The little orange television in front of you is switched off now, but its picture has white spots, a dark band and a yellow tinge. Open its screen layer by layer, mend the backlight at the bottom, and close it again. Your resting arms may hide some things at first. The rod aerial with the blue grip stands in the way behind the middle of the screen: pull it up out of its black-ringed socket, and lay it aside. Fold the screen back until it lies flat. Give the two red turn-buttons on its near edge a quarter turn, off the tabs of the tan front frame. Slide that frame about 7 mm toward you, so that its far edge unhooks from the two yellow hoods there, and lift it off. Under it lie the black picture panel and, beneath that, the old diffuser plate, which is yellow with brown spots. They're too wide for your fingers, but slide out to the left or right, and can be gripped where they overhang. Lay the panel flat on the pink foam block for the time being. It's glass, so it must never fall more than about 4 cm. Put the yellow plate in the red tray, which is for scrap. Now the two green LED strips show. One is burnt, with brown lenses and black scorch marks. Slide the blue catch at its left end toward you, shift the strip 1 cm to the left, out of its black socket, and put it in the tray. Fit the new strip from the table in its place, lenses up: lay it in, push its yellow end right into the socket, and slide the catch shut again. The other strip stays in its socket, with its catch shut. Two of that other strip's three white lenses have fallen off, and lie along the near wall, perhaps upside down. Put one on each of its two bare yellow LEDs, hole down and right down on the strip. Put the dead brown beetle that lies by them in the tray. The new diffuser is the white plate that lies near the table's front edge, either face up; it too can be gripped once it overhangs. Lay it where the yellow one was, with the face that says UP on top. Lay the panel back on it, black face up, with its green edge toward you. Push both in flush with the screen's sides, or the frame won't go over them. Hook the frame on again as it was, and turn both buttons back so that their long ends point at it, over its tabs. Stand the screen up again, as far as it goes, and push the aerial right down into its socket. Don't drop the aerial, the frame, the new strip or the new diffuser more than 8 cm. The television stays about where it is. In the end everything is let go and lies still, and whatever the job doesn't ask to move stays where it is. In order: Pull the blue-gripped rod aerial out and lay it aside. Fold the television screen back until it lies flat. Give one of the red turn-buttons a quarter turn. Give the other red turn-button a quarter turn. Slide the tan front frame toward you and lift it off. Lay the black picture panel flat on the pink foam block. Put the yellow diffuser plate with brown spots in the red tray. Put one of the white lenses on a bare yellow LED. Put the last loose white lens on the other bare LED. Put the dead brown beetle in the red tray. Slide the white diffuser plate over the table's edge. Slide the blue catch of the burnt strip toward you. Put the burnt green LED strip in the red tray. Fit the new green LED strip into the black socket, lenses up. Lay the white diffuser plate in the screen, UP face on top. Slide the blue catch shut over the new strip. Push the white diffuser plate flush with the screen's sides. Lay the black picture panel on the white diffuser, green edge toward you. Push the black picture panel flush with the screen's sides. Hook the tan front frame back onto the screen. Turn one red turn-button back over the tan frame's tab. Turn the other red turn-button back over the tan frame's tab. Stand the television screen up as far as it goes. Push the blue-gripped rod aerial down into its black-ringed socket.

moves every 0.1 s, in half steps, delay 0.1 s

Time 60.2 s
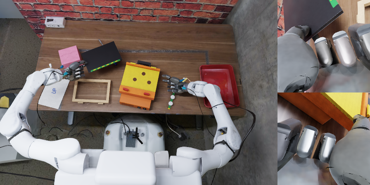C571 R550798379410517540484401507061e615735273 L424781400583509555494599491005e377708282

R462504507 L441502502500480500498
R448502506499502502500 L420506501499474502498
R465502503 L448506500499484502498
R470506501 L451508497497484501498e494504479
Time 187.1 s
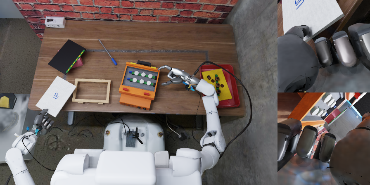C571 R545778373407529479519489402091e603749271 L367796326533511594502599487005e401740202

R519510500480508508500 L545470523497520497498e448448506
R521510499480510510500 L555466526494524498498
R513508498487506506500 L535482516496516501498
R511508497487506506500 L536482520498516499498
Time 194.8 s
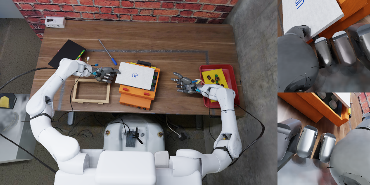C571 R564788377408500540500400499091e615737266 L479790387599513497487599494005e396717306

L501518496e501494504
L501518498e501492504
L498518499
L497516501
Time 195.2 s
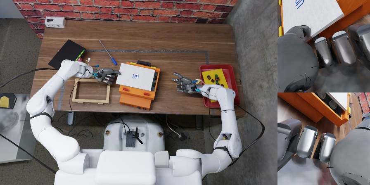C571 R564788377408500540500400499091e615737266 L479793386599513497487599494005e396717306

L501512498500500500530
L503506499500500500530
L501506498498500499519
L501506498
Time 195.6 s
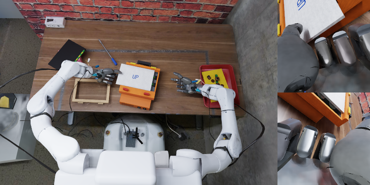C571 R564788377408500540500400499091e615737266 L479794387599513497487599494028e397717307

L487506500
L479504501
L478504503
L478504503
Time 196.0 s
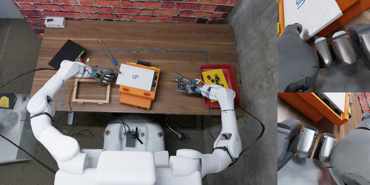C571 R564788377408500540500400499091e615737266 L477795387599512496488599494029e397717307

L480504502
L480502502
L483502501
L485502501
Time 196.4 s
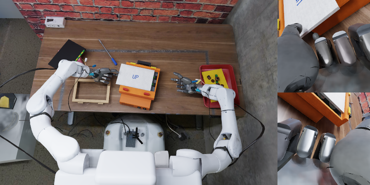C571 R564788377408500540500400499091e615737266 L473795388599512496488599494029e396716306

L489506503503500497475
L492506506505500491475
L493510502502498494493e497498497
L494512498498498499506
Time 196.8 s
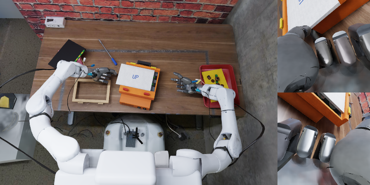C571 R564788377408500540500400499091e615737266 L472795389600508497492600496000e396716306

L494506498499500502505
L497500501500500500505
L498502499500500500505
L499504502503500497500
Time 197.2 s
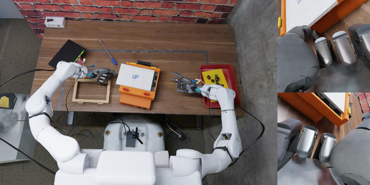C571 R564788377408500540500400499091e615737266 L472795388600508497492600495001e395716306

L500506506505500491500
L498512506506498487500
L497516503506498489500
L508514496502500494500
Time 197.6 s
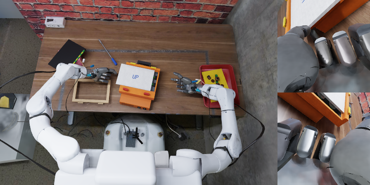C571 R564788377408500540500400499091e615737266 L472795390600501498499600501001e396718305

L517510493
L526504492
L528502492
L528502492
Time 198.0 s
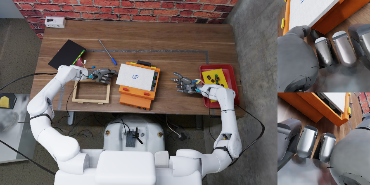C571 R564788377408500540500400499091e615737266 L475797390600501498499600501001e396719305

L530502493
L530502491
L530502491
L521502492
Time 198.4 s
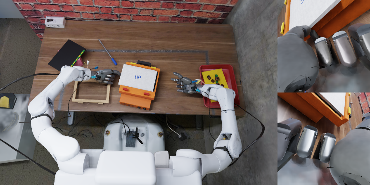C571 R564788377408500540500400499091e615737266 L479797389600501498499600501001e396720305

L515502494
L511502497
L512502495
L510502495
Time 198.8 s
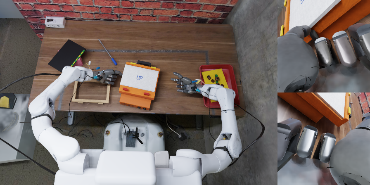C571 R564788377408500540500400499091e615737266 L482797388600500498500600501001e397720305

L506502496
L487502502
L471502505
L455490509500498500528
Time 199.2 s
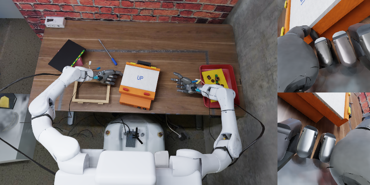C571 R564788377408500540500400499091e615737266 L481796388600500497500600501001e396720305

L451478509499498502528
L450466511499500502515
L454458512
L470474509
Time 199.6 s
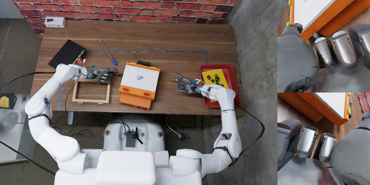C571 R564788377408500540500400499091e615737266 L473791389600500497500600500027e394717304

L486492504
hold
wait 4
L470496495500490500507
L442490492498480499507
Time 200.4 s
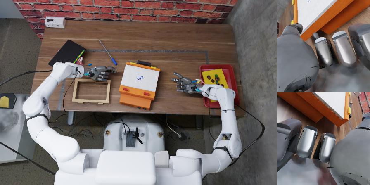C571 R564788377408500540500400499091e615737266 L470789390600500499500600500029e392715303

L424492488497476501500
L425492484499476502500
L426488482499478502500
L426490480499478504500
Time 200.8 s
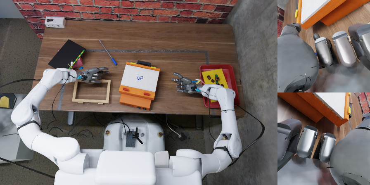C571 R564788377408500540500400499091e615737266 L456786388599500515500600499033e383712292

L428488483499478502500
L429486479497478501500
L427490478497478501500
L426488480499478502500
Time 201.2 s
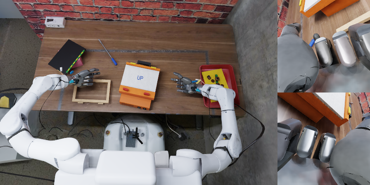C571 R564788377408500540500400499091e615737266 L442783385595501530500600498033e376707281

L426490480499476504500
L429490479497478503500
L429490479497478501500
L422492475498474499500e494524420
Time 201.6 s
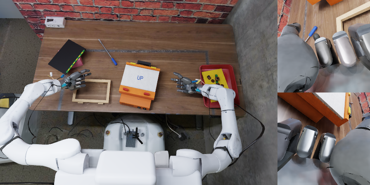C571 R564788377408500540500400499091e615737266 L430780383590502543499600497034e373703271

L403494468496470501500e496522410
L387492467495464503500e494516403
L373490465495460503500e495534393
L362490464495456503500e497550387
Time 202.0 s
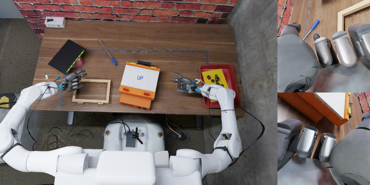C571 R564788377408500540500400499091e615737266 L423780382586503551499600497034e372707264

L347492465496452501500e501562387
L336494468496450501500e504562392
L339498471496452501500e507556408
L369506483497462501500
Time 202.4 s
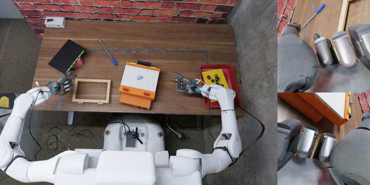C571 R564788377408500540500400499091e615737266 L404779378573505568498600494034e373715252

L409510496498472499500
L425512503498474499500
L427518506498476499500e508526490
L430522509500476500500e509528497
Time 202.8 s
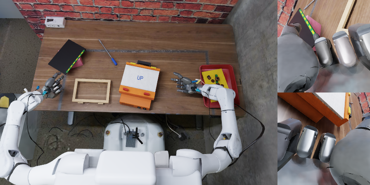C571 R564788377408500540500400499091e615737266 L384782377556507582499600492034e374720244

L434520514500478500500
L459514510500486500500
L467514510498490499500
L469516511498490499500
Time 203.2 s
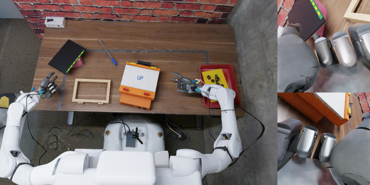C571 R564788377408500540500400499091e615737266 L374785379547507588500600492034e375723245

L467516510499490502500
L476512509500490500500
L479510508500492500500
L484510505
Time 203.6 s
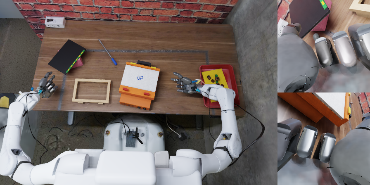C571 R564788377408500540500400499091e615737266 L370787381542508590500600491034e375724246

L484508505500494500500
L485508506
L485506506500494500500
L486508504
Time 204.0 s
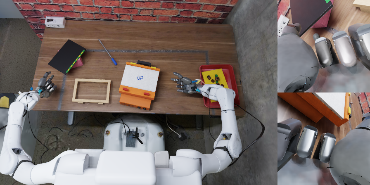C571 R564788377408500540500400499091e615737266 L367789382540508591500600491034e375725247

L491504503
L496502501
hold
hold
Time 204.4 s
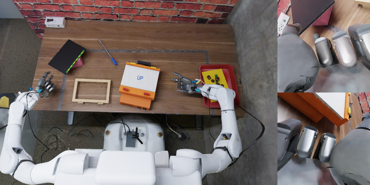C571 R564788377408500540500400499091e615737266 L366789383538508592500600491034e376726249

L508514515500496500500
L517528531500494500500
L527536540501494498500
L526534542501492498500
L521524538500494500490
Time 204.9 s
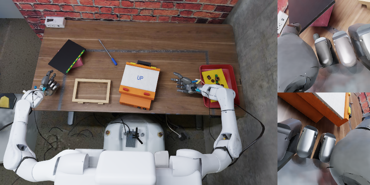C571 R564788377408500540500400499091e615737266 L369796389534508594500600491034e378729253

L519512533501498498490
L513502532501500498495
L510500528
L512500527
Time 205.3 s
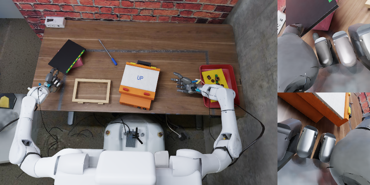C571 R564788377408500540500400499091e615737266 L372797394533508594501600491026e379732257

L512500527
L508502520500500500475
L503500509500500500475
L499502504
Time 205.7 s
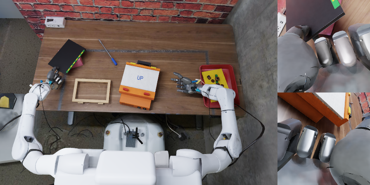C571 R564788377408500540500400499091e615737266 L373797398534508594501600491005e381733261

L497502503
L497502503
hold
Le496492501
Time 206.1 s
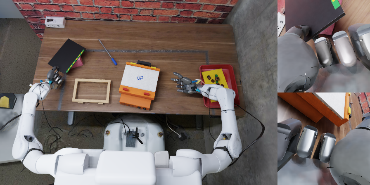C571 R564788377408500540500400499091e615737266 L373797399533508594501600491005e381733262

Le496492501
L498496499
L498488499
L500484500
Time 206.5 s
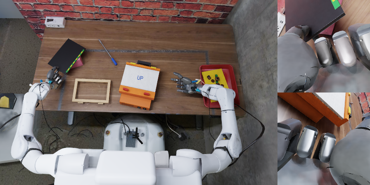C571 R564788377408500540500400499091e615737266 L373797399533508594501600491005e380732262

L500480500
L500474500
L500466500
L499458502
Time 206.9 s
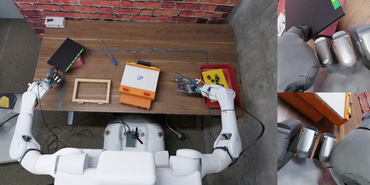C571 R564788377408500540500400499091e615737266 L373793399533508594501600491005e379730261

L500456500e485470493
L500470500e489476496
L496490499
hold
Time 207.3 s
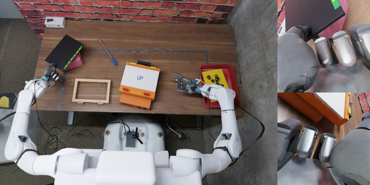C571 R564788377408500540500400499091e615737266 L373786399533508594501600492005e377727261

hold
hold
L529492495500508500498
L557484491500518500498
L573476490500524500498
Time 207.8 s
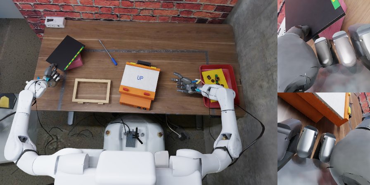C571 R564788377408500540500400499091e615737266 L376785398537508593500600491005e377726260

L546482494500516500498
L546484494500516500498
L559484492500520500498
L575482491500524500498
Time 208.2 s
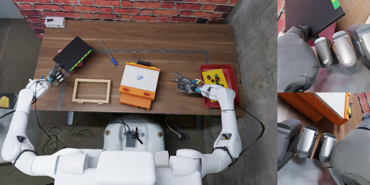C571 R564788377408500540500400499091e615737266 L387782397549509587499600491005e376724260

L550486495500516500498
L550488495502516501498
L561488493502520501498e504510508
L577486489500524500498e506512513
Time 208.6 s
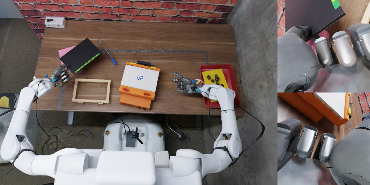C571 R564788377408500540500400499091e615737266 L400781394561509579497600491005e376723261

L551486498501516498498
L549486499503516499498
L561492494500520500498
L577494489500524500498
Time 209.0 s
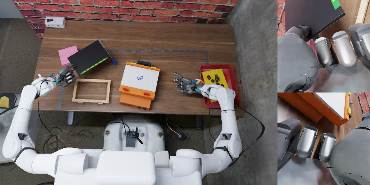C571 R564788377408500540500400499091e615737266 L409779393569509571496600491005e376724263

L554492496501516498498
L554492496501516498498
L565494494500522500498
L578494492500526500498
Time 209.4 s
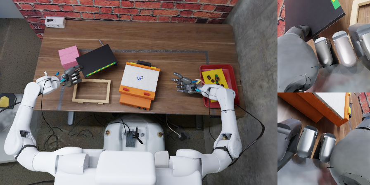C571 R564788377408500540500400499091e615737266 L423779391580510560494599491005e378724267

L553492498501516498498e512514523
L551494500503516499498
L563498495502520501498
L578494492501524498498
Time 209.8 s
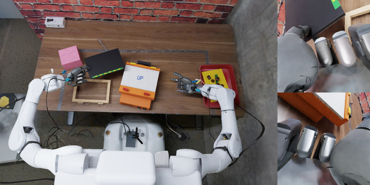C571 R564788377408500540500400499091e615737266 L432779389586510550493599492005e380726272

L554492496501516498498
L553494498501516498498e505490529
L563500495500520500498e509488537
L574500492500524500498
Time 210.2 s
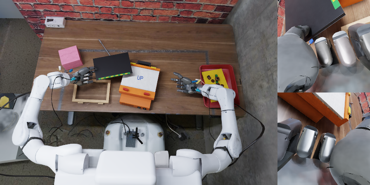C571 R564788377408500540500400499091e615737266 L444779388592510538493599492005e382727277

L551496498500516500498
L556494497501516498498
L563498493501522498498e514488540
L581496491499526497498e517484550
